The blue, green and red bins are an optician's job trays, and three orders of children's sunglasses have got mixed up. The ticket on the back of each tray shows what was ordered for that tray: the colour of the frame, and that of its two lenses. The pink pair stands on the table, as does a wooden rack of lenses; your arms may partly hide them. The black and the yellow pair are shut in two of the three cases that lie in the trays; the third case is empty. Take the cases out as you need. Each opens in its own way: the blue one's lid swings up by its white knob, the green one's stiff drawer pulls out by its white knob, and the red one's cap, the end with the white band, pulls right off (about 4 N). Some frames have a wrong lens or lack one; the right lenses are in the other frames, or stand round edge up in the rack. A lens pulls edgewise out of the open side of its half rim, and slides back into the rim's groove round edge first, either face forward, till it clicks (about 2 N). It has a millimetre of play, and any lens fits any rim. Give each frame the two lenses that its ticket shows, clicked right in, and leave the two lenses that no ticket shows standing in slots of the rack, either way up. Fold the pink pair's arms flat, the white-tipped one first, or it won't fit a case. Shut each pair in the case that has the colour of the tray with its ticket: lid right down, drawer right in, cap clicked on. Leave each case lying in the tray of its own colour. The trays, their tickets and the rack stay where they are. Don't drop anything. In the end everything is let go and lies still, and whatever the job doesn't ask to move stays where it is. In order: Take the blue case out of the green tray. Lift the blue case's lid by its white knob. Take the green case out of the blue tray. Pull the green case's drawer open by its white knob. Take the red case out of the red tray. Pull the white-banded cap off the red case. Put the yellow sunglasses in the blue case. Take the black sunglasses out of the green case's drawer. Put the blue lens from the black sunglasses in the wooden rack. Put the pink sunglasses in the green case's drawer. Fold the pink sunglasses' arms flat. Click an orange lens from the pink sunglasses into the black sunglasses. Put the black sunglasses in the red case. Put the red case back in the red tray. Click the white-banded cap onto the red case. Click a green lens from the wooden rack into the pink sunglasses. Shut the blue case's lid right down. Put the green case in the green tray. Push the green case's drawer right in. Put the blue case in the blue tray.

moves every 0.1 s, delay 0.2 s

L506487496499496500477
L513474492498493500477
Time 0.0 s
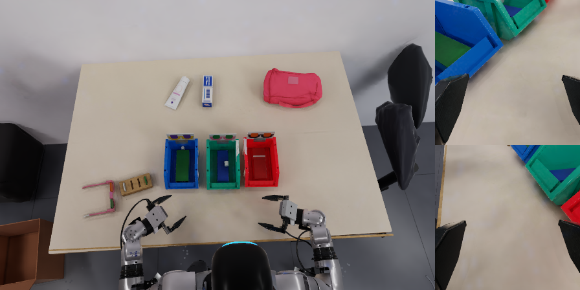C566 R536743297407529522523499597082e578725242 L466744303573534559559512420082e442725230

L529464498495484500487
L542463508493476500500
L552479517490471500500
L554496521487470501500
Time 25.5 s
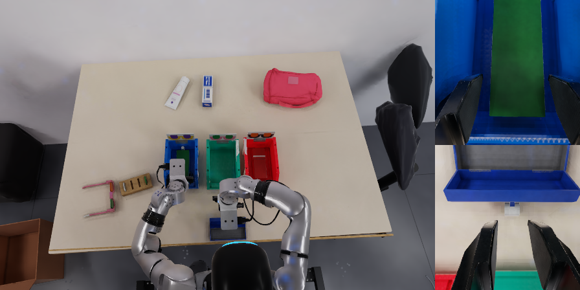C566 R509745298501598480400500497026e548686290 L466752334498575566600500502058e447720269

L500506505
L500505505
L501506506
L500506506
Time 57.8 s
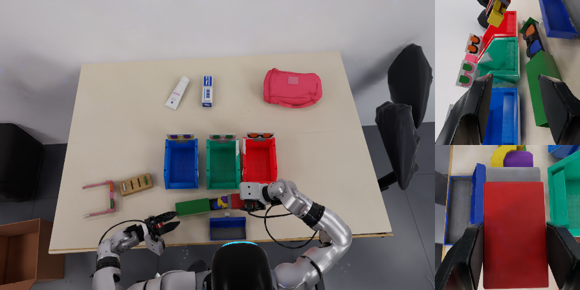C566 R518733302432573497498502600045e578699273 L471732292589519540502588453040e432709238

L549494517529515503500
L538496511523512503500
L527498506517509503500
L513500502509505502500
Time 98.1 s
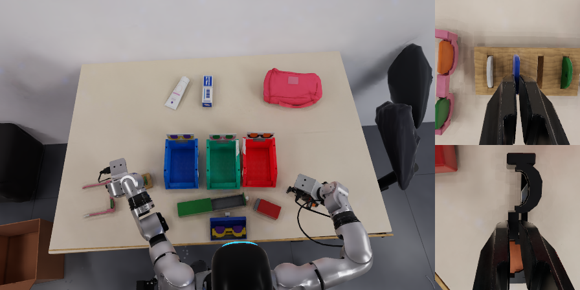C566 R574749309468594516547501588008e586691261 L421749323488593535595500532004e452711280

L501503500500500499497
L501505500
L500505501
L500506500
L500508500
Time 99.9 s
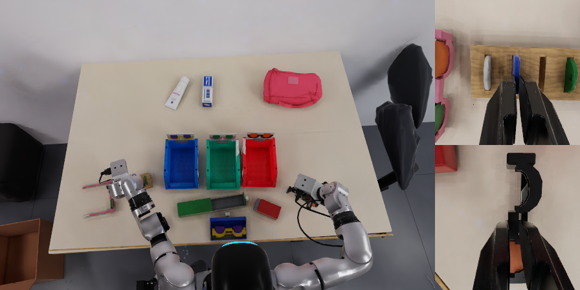C566 R574749309468594516547501588008e586691261 L421752323489593536595499532004e453712280

L501502499
L501502499
L501502499
hold
L501504500
L501507500
L501507500500500499514
L501505499499500499510
L500499500501499499506
hold
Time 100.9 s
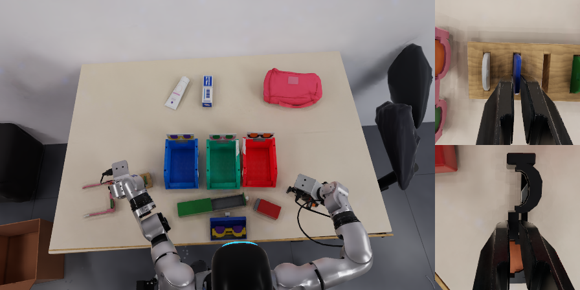C566 R574749309468594516547501588008e586691261 L421754323488593535595501532013e453713280

L502499501
L502499501
hold
hold
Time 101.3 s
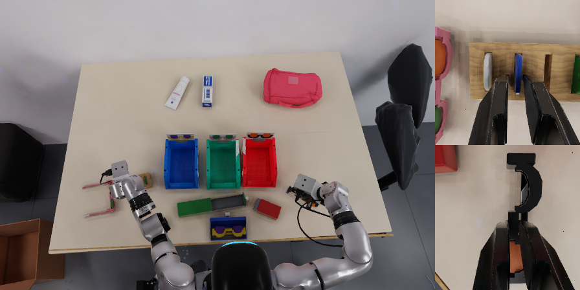C566 R574749309468594516547501588008e586691261 L421754323488593535595500532013e453713280

hold
hold
hold
hold
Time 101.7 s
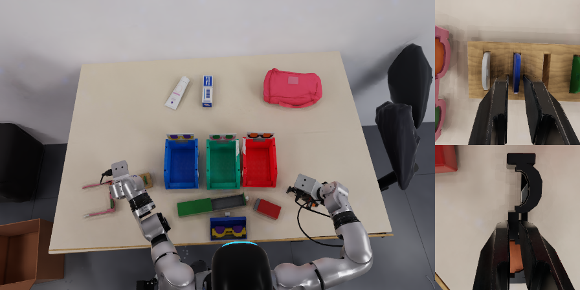C566 R574749309468594516547501588008e586691261 L421754323489593535595499532013e453713280

R500506500 L500493499
R501511500 L500488498
R500513500 L496485498
R500509501 L493488498499500503500
R500506501 L492489497499499503500
R500506501 L493489497500499503500
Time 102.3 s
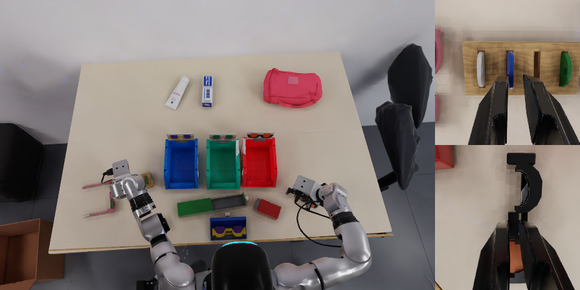C566 R574752309469594515547501588008e585692261 L423751323492593536595496531013e453713280

R500507500 L493488497500499503500
R500507500 L492488497500499504500
R500506501 L492489496499499504500
R500505501 L492491497500499504500
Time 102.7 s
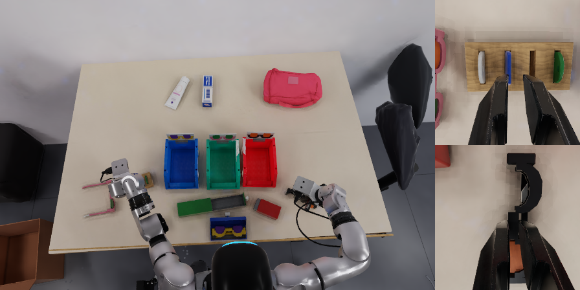C566 R574754309468594515547501588008e585693262 L424749323493593536595496531013e452712280

R500503500 L492494497500498503500
L492496498500498503500e502499502
L491497497499498503500e502499502
L492497497499499503500
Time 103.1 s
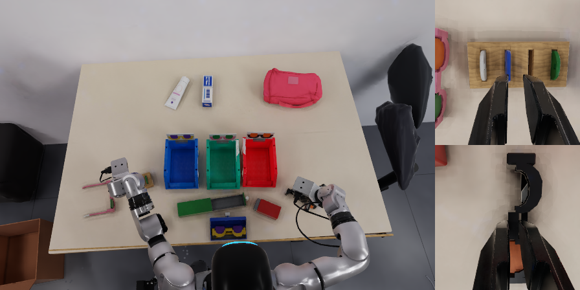C566 R574755309468594516548501588008e585694262 L424747322492593536595496531013e452711280

L493497498
L496498499
L496499499
L498499499
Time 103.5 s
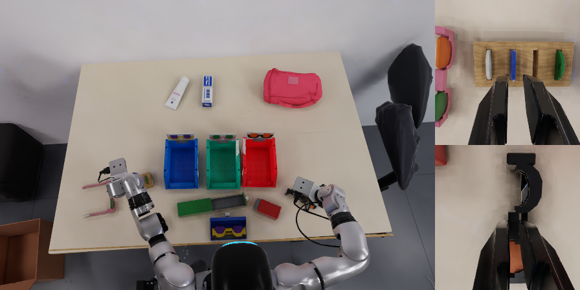C566 R574755309468594516547501588008e585694262 L422746322490593535595498531013e452711280

hold
hold
R500500500500500500514
R500500500500500500508
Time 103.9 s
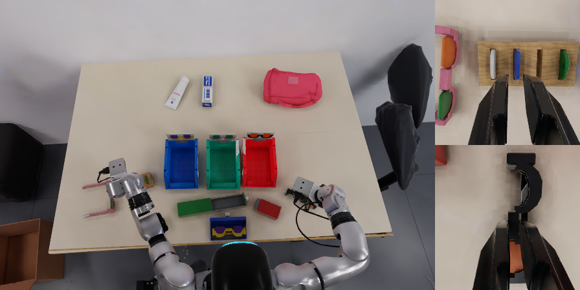C566 R574755309468594516547501588008e585694262 L422746322489593535595499532013e452711280

R500500500500500500505
hold
hold
hold
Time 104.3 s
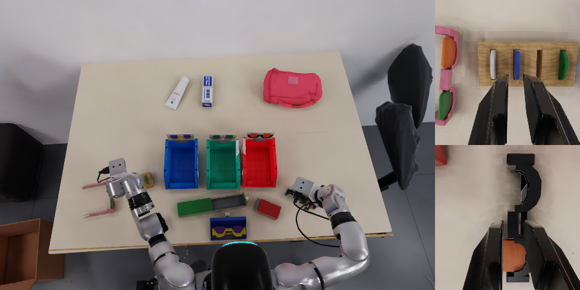C566 R574755309468594516547501588017e585694262 L422746322489593535595499532013e451712279

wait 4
R503485499 L493500490502502501529
R506470497 L486500479503503501529
R504473498 L476497467506505503516
R499487500 L474493462508507502500
R498496501 L473492459510509502500
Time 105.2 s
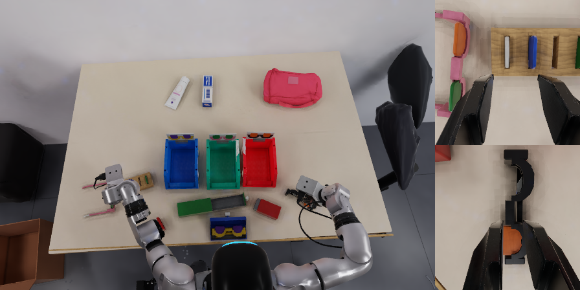C566 R576750309469594516548501588017e586692261 L418748315489593536595499530040e448715273

R499497502 L476491461511510500500
R499497502 L481492471510508500500
R499497502 L482491480509505501500
R500498501 L489493491506503500500e492496483
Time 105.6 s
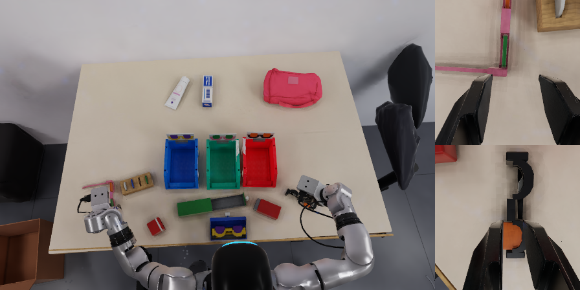C566 R576748308469594515548501588017e586690260 L408747298490589544598500521041e440721256

R500498501 L494497495e493495489
hold
hold
L499500498
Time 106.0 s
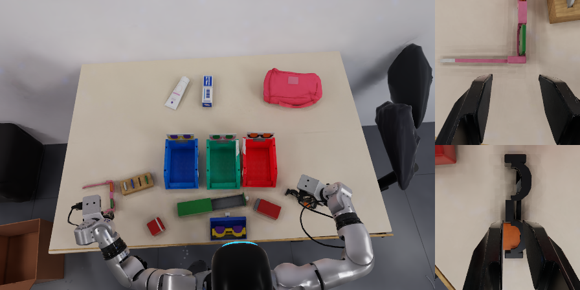C566 R576748309469594516547501588017e586690260 L405746296491587549598500517041e438720251

L499499498
L498499498
L498499498
hold
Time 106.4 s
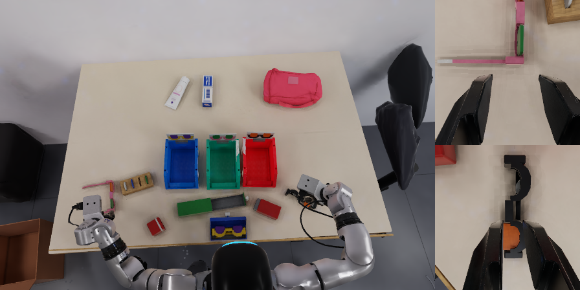C566 R576748309469594516548501588017e586690260 L405746296492587549598499518041e438720250

hold
hold
hold
L501508504500500500490
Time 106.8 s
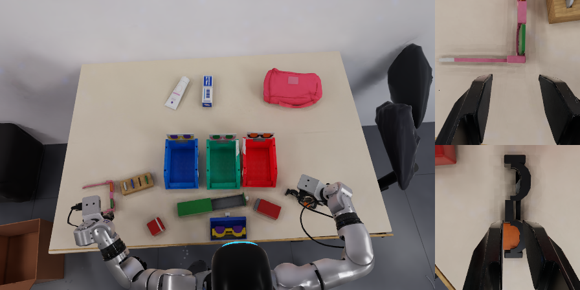C566 R576748309469594516548501588017e586690260 L405746295492587549598499518041e438721250

L501515507500500500490
L502514507500500500494
L501513507
L501512507e500500501
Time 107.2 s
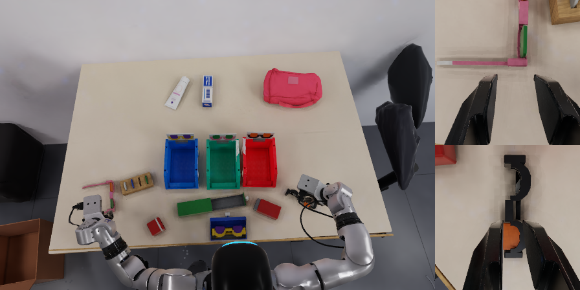C566 R576748309469594516548501588017e586690260 L405749297491587549598500518031e439721251

L502513507e500500501
L504510506
L502508505
L503509506
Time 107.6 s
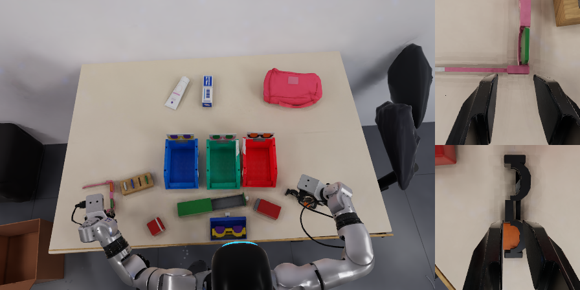C566 R576748309469594516548501588017e586690260 L404752298490587548598501519031e439722252

L503510506
L503509506
L503507505
L503504504500501499468
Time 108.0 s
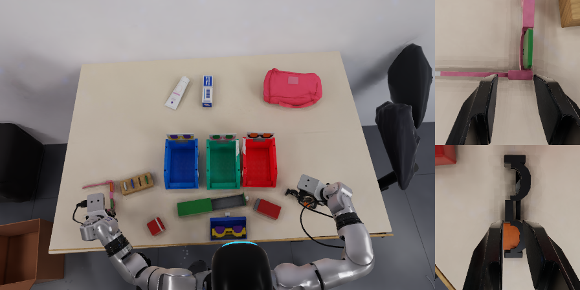C566 R576748309469594516548501588017e586690260 L404755300490587548598501519031e440722253

L503502503500501499468
L503501502500501499479
L503501502500501499479
L503501502500501499480
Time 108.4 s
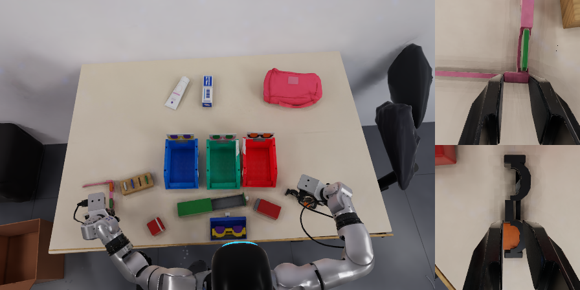C566 R576748309469594516548501588017e586690260 L404756300490587548598501519021e440722254

L503501502
L502501501
L502501501
hold
hold
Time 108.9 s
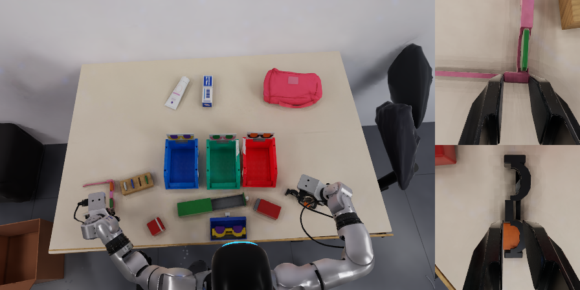C566 R576748309469594516548501588017e586690260 L405756301491587548598500518021e440722254

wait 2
R493497499504494499519 L501493500
R486494499509489497519 L501485500
R474491499515481495510 L499471499
R466490498519477494500 L496460498501499502490
R462488498521474494500 L497447492504502501490
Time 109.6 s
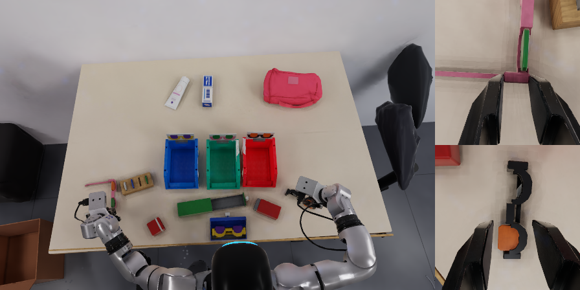C566 R573746309470593521538491592035e587688257 L406752301494587548599497517021e438720253

R462488498521473493500 L498438487507504499490
R461488498521473493500 L501432485510506498490e479458472
R463488497521473493500 L506429486512507496490e483455472
R463488497521473493500 L530442492518512492490
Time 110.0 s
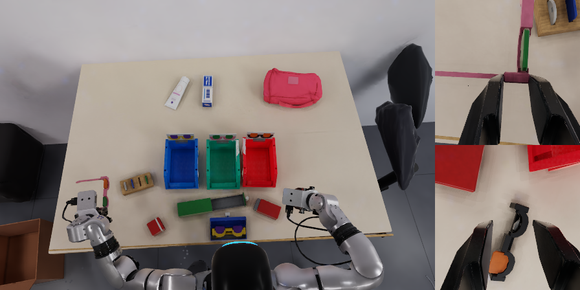C566 R561741308468588536508465593035e587684252 L404732296496585552599497513021e433711248

R463488497521473493500 L548454497523515489490
R463488496522474493500 L561470499526516489490
R464488496522474492500 L566479500526516491490
R464488495521474492500 L567489500526518491490
